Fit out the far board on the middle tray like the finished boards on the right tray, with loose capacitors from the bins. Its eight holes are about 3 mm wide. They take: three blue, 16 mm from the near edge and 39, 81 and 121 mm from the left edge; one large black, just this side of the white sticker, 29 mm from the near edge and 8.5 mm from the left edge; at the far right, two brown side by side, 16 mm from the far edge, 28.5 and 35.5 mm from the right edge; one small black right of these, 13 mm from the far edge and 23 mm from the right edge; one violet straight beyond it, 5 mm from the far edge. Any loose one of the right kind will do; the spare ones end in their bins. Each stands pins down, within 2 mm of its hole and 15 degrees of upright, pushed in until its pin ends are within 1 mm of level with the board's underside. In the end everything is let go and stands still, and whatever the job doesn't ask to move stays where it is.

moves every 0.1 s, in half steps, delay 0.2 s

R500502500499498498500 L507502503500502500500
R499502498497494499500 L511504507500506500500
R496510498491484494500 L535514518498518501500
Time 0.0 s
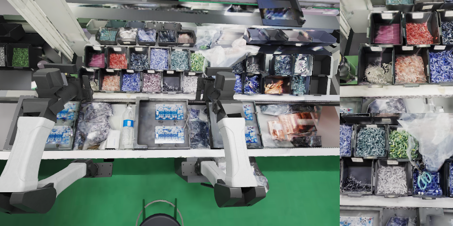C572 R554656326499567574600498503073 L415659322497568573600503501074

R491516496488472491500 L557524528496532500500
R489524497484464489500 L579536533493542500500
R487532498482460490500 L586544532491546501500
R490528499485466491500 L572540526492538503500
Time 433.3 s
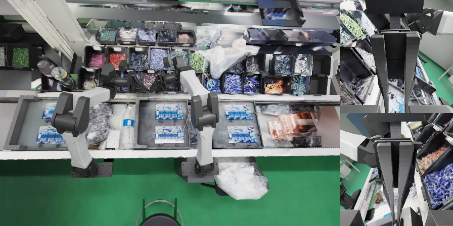C572 R486683340403517483497559580024 L483685339600505503505441419003

hold
hold
R500502500503500501476
R500502500503500501476
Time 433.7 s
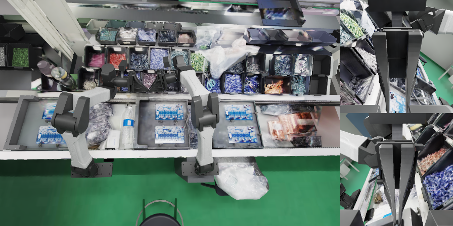C572 R486682340403518484497559581024 L483685339600505503505441420003

R500500500500500500490
hold
hold
hold
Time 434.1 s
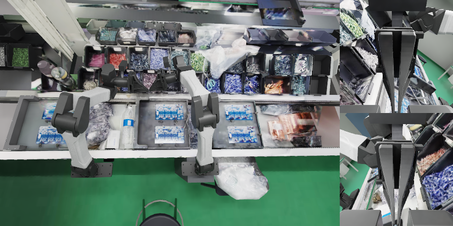C572 R486683341403518484497558582004 L483685339600505503505441420003

hold
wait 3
L498500501500500500521
L498500501500500500521
L498500501500500500517
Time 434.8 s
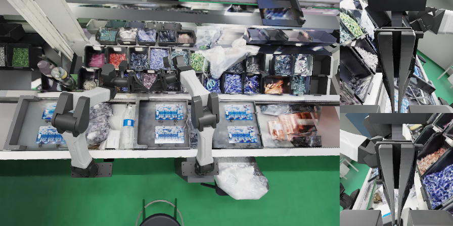C572 R486683341403518484497558581004 L484685339600505502505441420005

hold
hold
hold
hold
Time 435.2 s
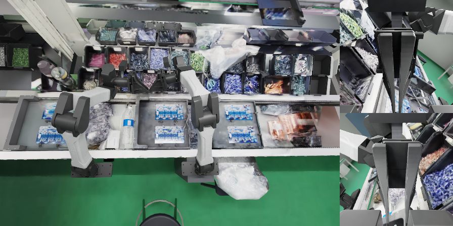C572 R486683340403518484497559581004 L484685339600505502505441420025

hold
R501498502 L497500499
R508494505 L488500500
R511492507 L478500499
R515494509503500498496 L463492497503498501500
R518502510501500494496 L453484492506500501500
R513522499496502482496 L453462477518502503500
R506546494491504470496 L460436461534504505500
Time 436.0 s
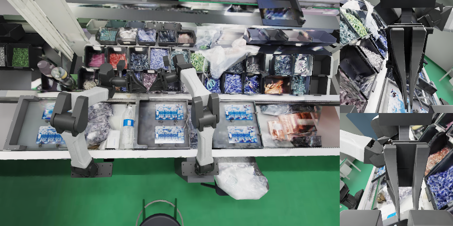C572 R486679339403518482497561579004 L480686340600506505508438422025

R503566482483508457496 L467428447554504507500
R498566471477510448496 L470442441566506508500
R493562458473512446496 L469474435566506511500
R495554454474516443496 L465500432562506513500
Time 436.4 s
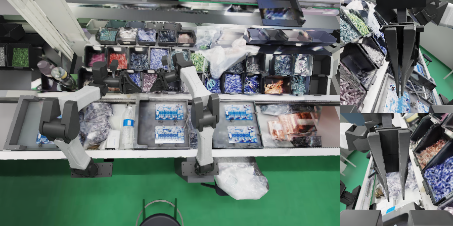C572 R487681338406529483506563577004 L473680336599510507511444418025

R501548457477520444496 L464512431563506515500
R507546463479522443496 L464512431569506516500
R511546465480526444496 L467522431568508514500
R514548465482526445496 L469536435563508515500
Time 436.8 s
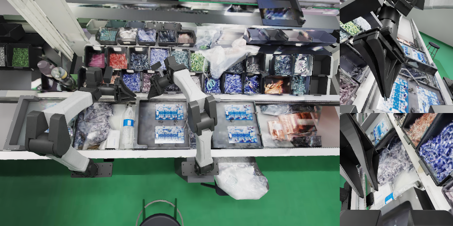C572 R484687331415550483525567570004 L468680325599516506512463408025

R516540473485522457496 L477536451550506512500
R517538475490524457496 L482538459539506509500
R519538474490528454496 L484536463531504509500
R520538468491532451496 L487524468522504505500
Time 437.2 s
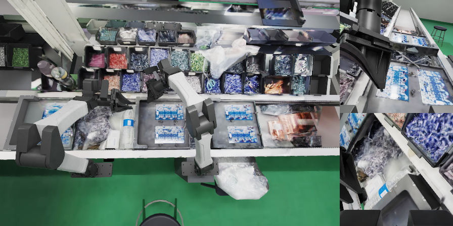C572 R484690326427567486546563562004 L464686316598520507510488401025

R518536468493536450496 L492512476515502505500
R523536469496540448496 L495500484511500503500
R526536474499542449496 L497500483507500503500
R530534477503544451496 L496498482
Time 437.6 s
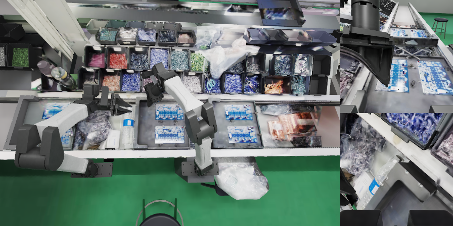C572 R485693321441581493566553554004 L463689314597522507508497400025

R532532480505544452496 L497498483
R534528483508546455496 L498498485
R534526486510548456496 L499500491
R538524488514550458496 L499502494
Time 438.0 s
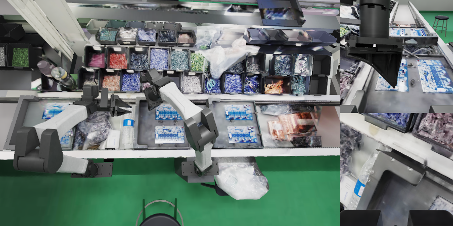C572 R486695317460591504584535541004 L462689313597522508508500400025

R539522490518550461496
R538518493523548465496
R539516495524548466496
R539518499523544472496
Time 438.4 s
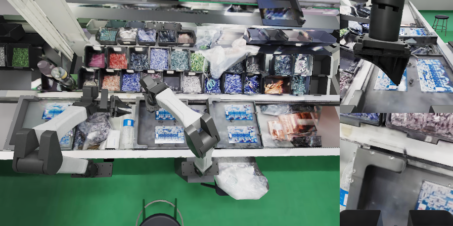C572 R489696314478596518595517524004 L462689312597523508508500400025

R539524502521540477496
R536534506514528482496
R533538503508518486496
R527538502503510489496
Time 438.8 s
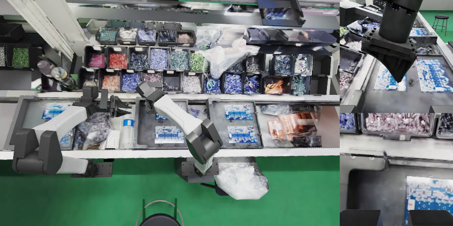C572 R492696313493594532600505507004 L462689312597523508508500400025

R524532497499506491496
R521528496499506491496
R522530498497504492496
R522530498497504492496
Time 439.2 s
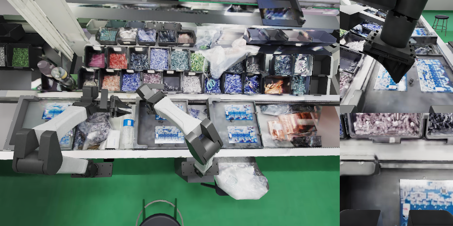C572 R493699314496593536600503503004 L462689312597523508508500400025

R524530497496502490496
R524530497496502490496
R525532499496502490496
R526532496495502491496
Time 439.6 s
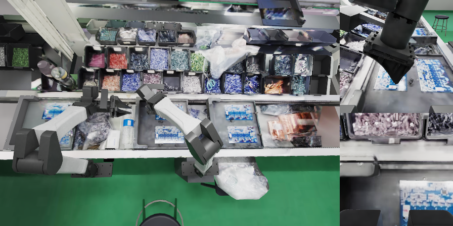C572 R493699315496593537600503503004 L462689312597523508508500400025

R527532495494502490496
R526530496494502490496
R526530496495502491496
R526528496495502491496
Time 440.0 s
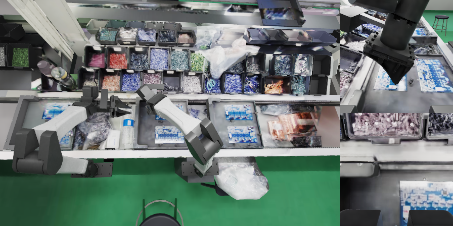C572 R493700315496593537600503502004 L462689312597523508508500400025

R526530496494502490496
R522524498495502491496
R515520498496500493496
R511518495496500493496
R507516496497500495496
